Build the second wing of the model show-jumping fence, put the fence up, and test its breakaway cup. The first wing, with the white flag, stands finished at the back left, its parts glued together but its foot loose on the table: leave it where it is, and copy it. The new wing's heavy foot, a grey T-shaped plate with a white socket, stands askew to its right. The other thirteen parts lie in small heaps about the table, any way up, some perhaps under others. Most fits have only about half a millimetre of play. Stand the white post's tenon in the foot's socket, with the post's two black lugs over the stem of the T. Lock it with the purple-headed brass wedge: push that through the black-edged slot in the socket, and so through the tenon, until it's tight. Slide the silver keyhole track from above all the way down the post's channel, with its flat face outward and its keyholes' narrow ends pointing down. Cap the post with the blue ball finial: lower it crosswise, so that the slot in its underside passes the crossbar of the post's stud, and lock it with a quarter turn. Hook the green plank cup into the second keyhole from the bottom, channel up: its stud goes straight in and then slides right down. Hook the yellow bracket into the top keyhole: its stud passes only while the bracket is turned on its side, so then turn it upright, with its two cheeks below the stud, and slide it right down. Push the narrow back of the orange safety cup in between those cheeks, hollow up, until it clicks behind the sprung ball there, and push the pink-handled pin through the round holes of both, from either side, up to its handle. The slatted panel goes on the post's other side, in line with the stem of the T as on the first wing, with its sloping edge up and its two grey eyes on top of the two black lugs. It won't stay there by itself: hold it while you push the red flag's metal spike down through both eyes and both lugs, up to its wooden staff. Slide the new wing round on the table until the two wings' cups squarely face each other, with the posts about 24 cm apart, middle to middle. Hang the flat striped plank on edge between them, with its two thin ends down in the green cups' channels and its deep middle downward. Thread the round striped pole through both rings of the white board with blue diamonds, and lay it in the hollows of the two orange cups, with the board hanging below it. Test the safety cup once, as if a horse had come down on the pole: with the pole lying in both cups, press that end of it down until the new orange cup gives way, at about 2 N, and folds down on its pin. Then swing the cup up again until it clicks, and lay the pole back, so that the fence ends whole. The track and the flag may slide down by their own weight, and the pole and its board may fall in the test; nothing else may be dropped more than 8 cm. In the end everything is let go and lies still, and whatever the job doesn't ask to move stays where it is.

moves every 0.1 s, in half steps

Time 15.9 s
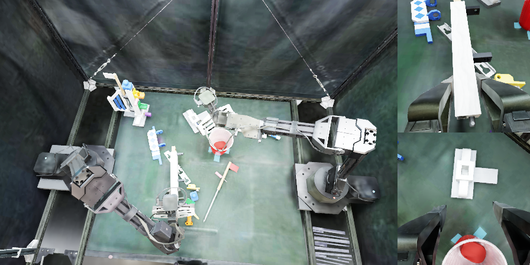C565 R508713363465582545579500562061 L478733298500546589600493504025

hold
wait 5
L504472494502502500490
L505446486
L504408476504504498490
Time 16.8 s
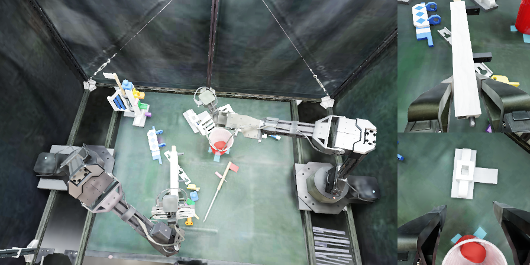C565 R508713363465582545579500562061 L478728296500545589600493503025

L502384472504504496490
L494372474
L488368479
L484368495498498500490
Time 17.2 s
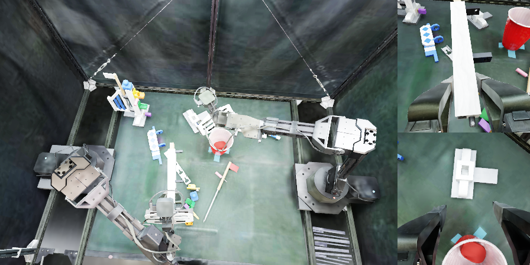C565 R508713363465582545579500562061 L477706291502545589600493502025

L481372509494496500490
L483388547486494501490
L489406577480492503490
L495442597478490504490
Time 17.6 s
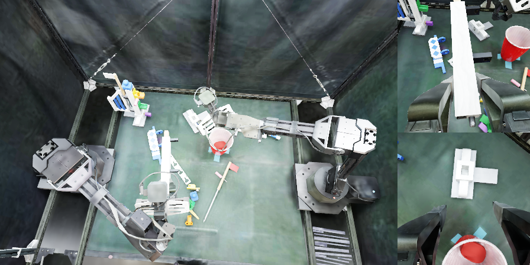C565 R508713363465582545579500562061 L474686298500553585600494504025

L497476600480490503490
L499496594482494503490
L501504564488496503490
L499512564490496501490
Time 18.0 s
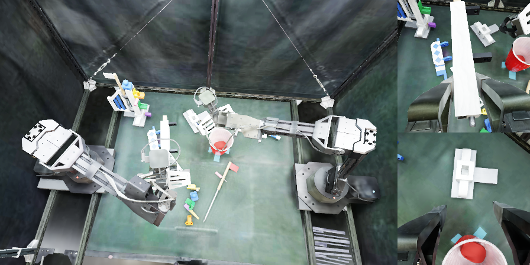C565 R508713363465582545579500562061 L474683311497562578600495508025

L495520571488496501490
L494524587484496501490
L495520569488496501490
L493524567488494501490
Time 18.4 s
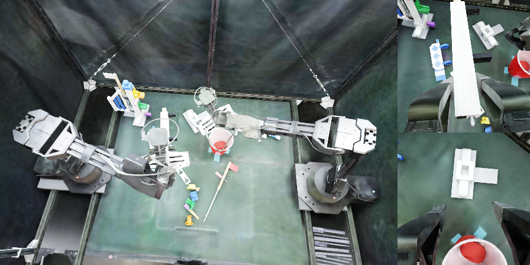C565 R508713363465582545579500562061 L473684323496569572599495510025

L489530569486494499490
L484532583482492497490
L489528565488494499490
L484530561486492499490
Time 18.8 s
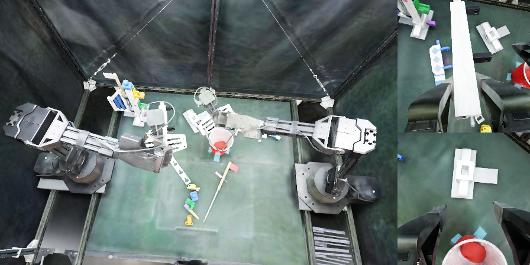C565 R508713363465582545579500562061 L470687334496576564599493514025

L481532566482492499490
L478532582478488498490
L482530561484490499490
L484526559480488497490
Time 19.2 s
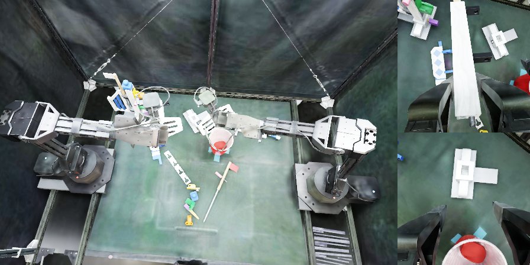C565 R508713363465582545579500562061 L467689344496584554598492519025

L482526563474488496490
L485522565478486496490
L489512571474482496490
L497508568466484494490
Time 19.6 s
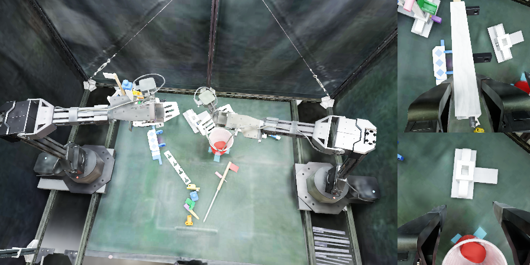C565 R508713363465582545579500562061 L464690354496592540596493527025

L512492577459484489490
L522486583457484489490
L520494557471488492490
L530494550471490490490
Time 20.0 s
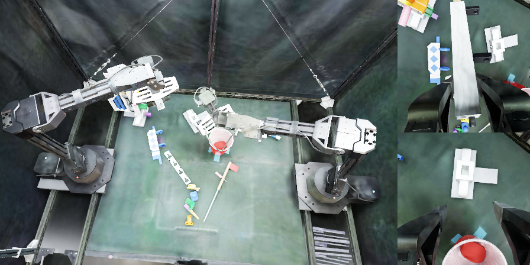C565 R508713363465582545579500562061 L466685365500598520593493536025

L544490551467492486490
L535496548475492490490
L542498549473490486490
L557494546467492482490
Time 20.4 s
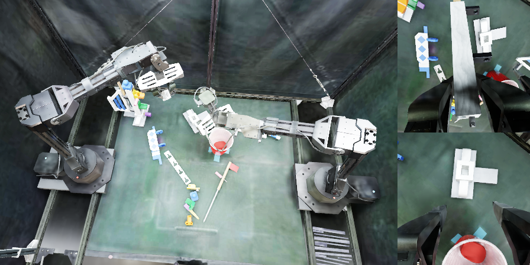C565 R508713363465582545579500562061 L473682371509600503591491540025

L547500539475494486490
L553506538473492488490
L570506529467492484490
L558510522473494488490
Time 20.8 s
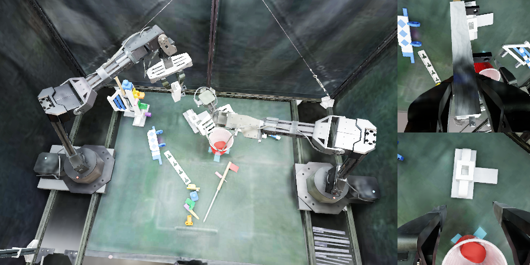C565 R508713363465582545579500562061 L482680375517598487589490544025

L561516518471492490490
L575520513465490490490
L563522510470492494490
L553530508470494494490
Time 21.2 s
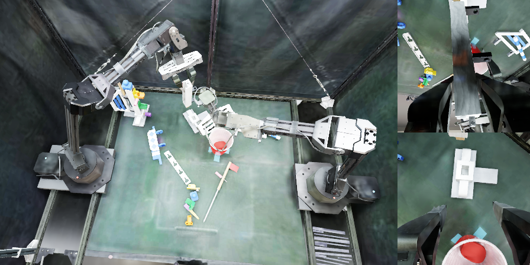C565 R508713363465582545579500562061 L492681375522593472588493547025

L549534509469494492490
L547538511470496494490
L533528510480496495490
L515530511488496497490
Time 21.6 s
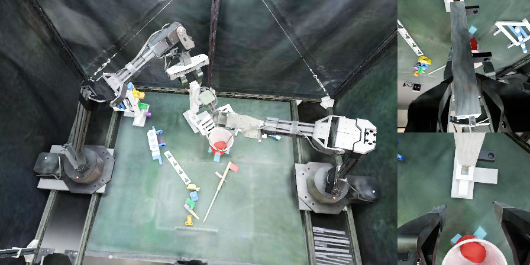C565 R508713363465582545579500562061 L498685375524588460588497548025

L505532510490494499490
L501536512492494499490
L499532512494496498490
L499528510494496498490
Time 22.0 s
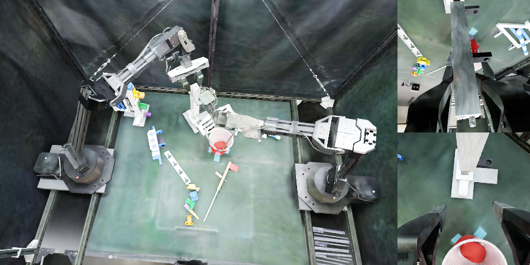C565 R508713363465582545579500562061 L498690376525587458587499549025

L499516510496496498490
L495512508
L495516508
L493512509
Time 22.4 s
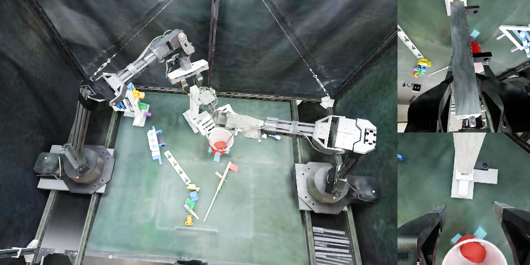C565 R508713363465582545579500562061 L498693376524587457587500549025

L495504508498494498490
L497500508
L497498508
L499498508
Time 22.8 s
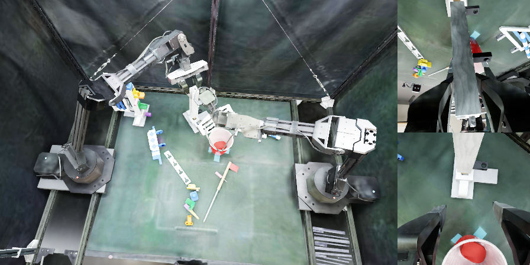C565 R508713363465582545579500562061 L497693376524587457587500549025

L499498508
L498496506
hold
hold
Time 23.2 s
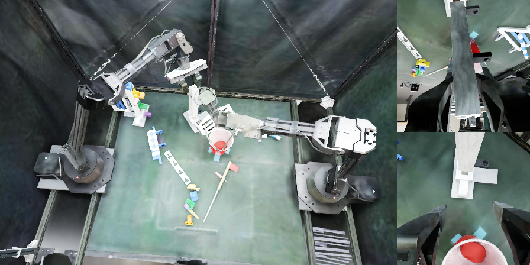C565 R508713363465582545579500562061 L497693377526586457586499550025

hold
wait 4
L500506498
L500510494
L502510496
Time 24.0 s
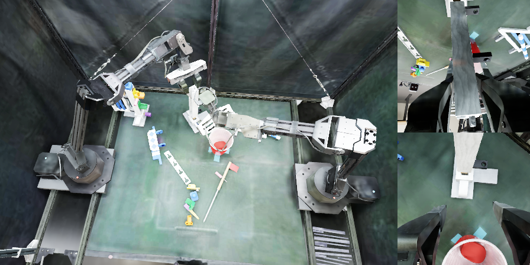C565 R508713363465582545579500562061 L497694377526586456586500551025

L502508496
L502508498
L500508498
L502506498
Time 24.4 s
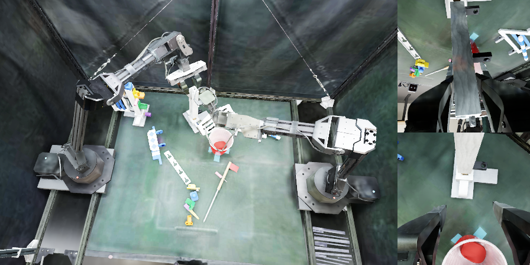C565 R508713363465582545579500562061 L497695376526586456586500552025

L500508500
L502508498
L500510498
L502512498
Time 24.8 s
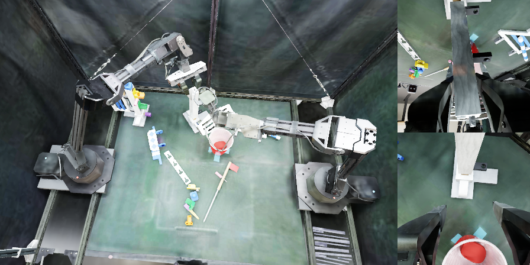C565 R508713363465582545579500562061 L497696377527586457585500552025

L502510498
L500510498
L500508498
L502506496
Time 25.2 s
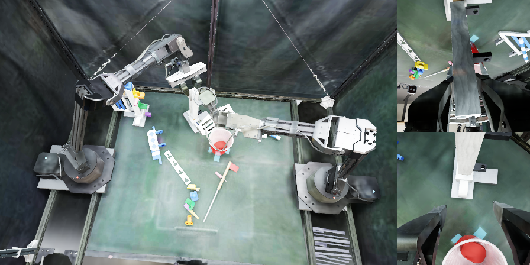C565 R508713363465582545579500562061 L497698377527586457585500552025

L502502496
hold
L502504496
hold
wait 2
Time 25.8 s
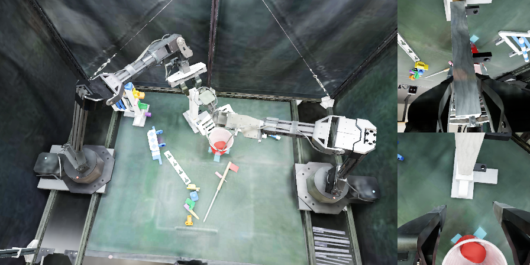C565 R508713363465582545579500562061 L497698377526586457586500551025

hold
hold
L500508500
L500512502
L498512502
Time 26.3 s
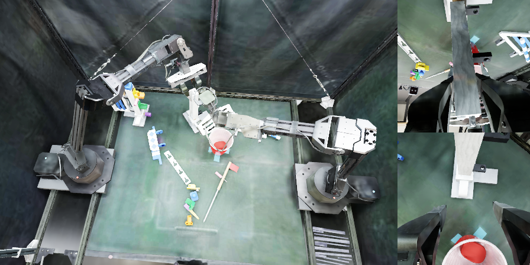C565 R508713363465582545579500562061 L497699376526586457586499551025

L500514500
L498516502500500498490
L498512502
L498508504
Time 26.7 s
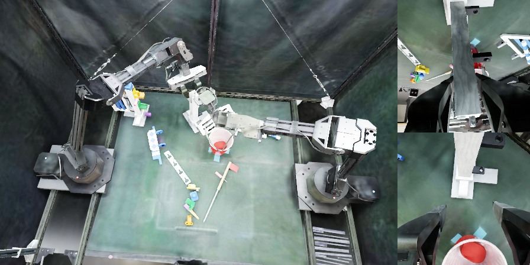C565 R508713363465582545579500562061 L497702376526586457586499550025

L500502502
hold
L498500500
L500502500500500500514
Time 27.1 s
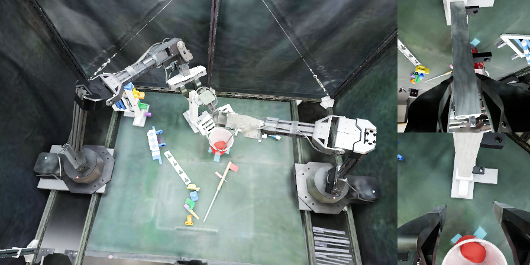C565 R508713363465582545579500562061 L497702376526586457586499550025

L500502502500500500514
L500502502500500500512
hold
hold
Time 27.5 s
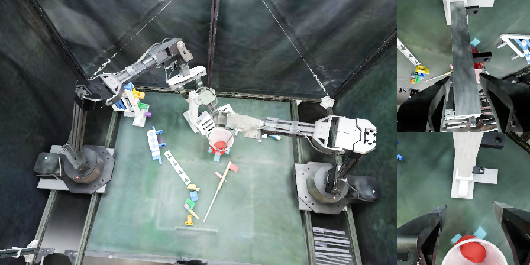C565 R508713363465582545579500562061 L497702376526586457586499550038

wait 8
L496496504
L496490506
L493480511
L491474515
L491470517
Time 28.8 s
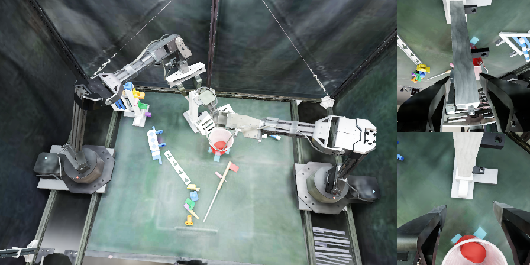C565 R508713363465582545579500562061 L496698378527586457587497549038

L491472517
L500450500489492493500
L507428485481488485500
L497430462483496489491
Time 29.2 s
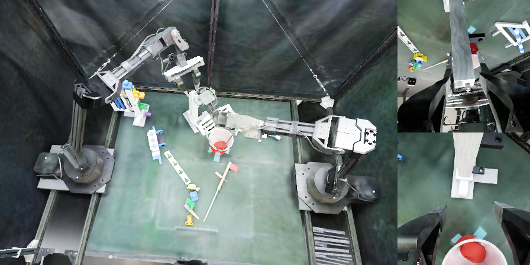C565 R508713363465582545579500562061 L496690377532582453585497553036

L482434443492508495491
L473442432496514500494
L464460422498518504500
L460474417501522508500
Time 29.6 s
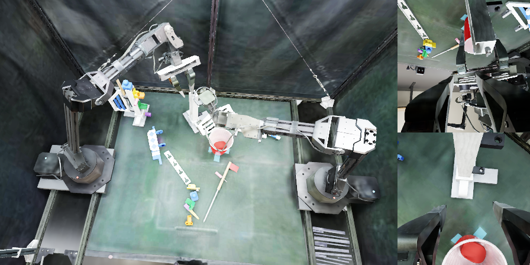C565 R508713363465582545579500562061 L491681368529581449588498547029

L456480415503526510500
L468490438503518508500
L466492442503520508500
L455492437503522510500
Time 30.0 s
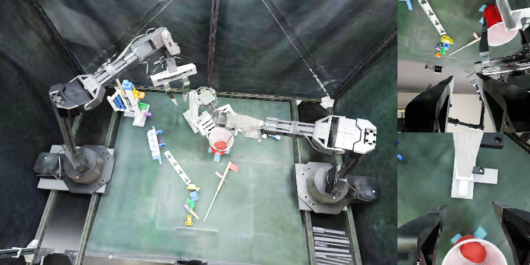C565 R508713363465582545579500562061 L485678358520583448593500536029

L447490428503526512500
L462496445501520510500
L486508441501516510500
L501518430499516510500
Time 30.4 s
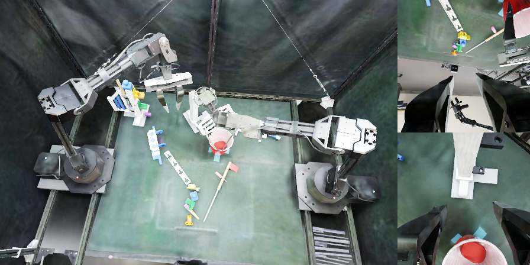C565 R508713363465582545579500562061 L479677349511584447597504526029

L510522413499518510500
L514524409499518510500
L514528411497516512500
L516528415497512512500
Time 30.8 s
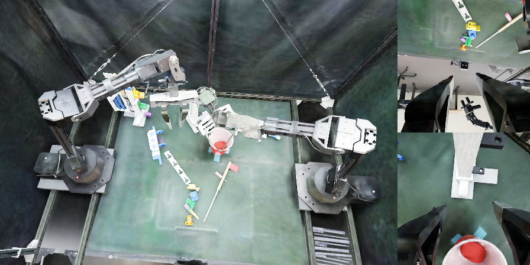C565 R508713363465582545579500562061 L482680334502584446598508515029

L512524439499508510500
L508526437499510508500
L505530431499510510500
L506534417499512512500
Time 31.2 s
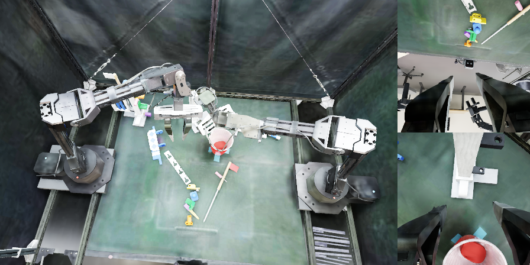C565 R508713363465582545579500562061 L484683323496584446599511510029

L503526436499510510500
L499530436501510510500
L499538432501510512500
L498542418503512514500
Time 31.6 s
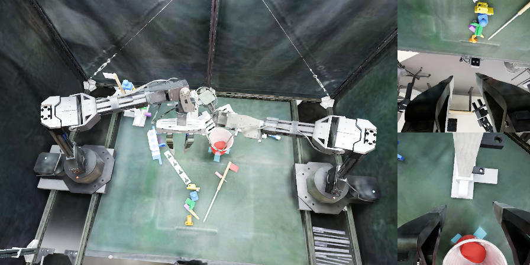C565 R508713363465582545579500562061 L484686312491584447599513504029

L497534436501510512500
L498544442507512512500
L500558444511512513500
L501566434515516513500
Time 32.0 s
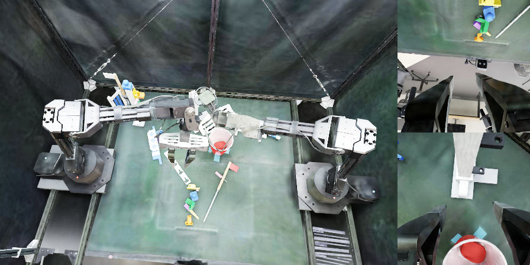C565 R508713363465582545579500562061 L485691302485586451599516497029

L506576437521520511500
L510582449527522506500
L512572465522518504500
L514572467526520502500
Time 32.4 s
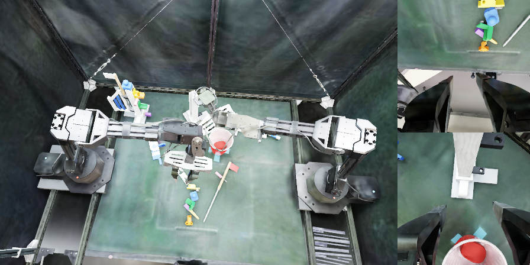C565 R508713363465582545579500562061 L486702294478591465597518487029

L518576467530524500500
L514560473524520498500
L516560467524522498500
L520568467528524496500
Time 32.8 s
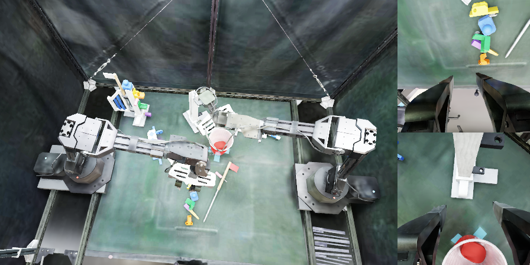C565 R508713363465582545579500562061 L489712290477596482596519478029

L514552473522518496500
L511552463522524494500
L516554467526526492500
L514548475522520494500
